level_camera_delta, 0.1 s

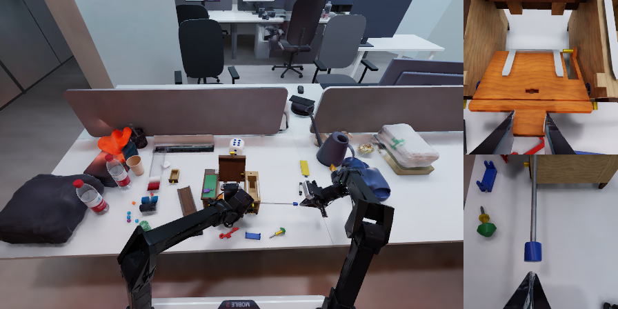R 318 774 447, -71 70 2, 3 0 100, 0. L 4 749 418, 1 79 62, 100 0 -1, 30. Camera 865, 1 72 69, 100 -1 0

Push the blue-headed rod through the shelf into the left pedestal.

R500500500 L501502507501500499485
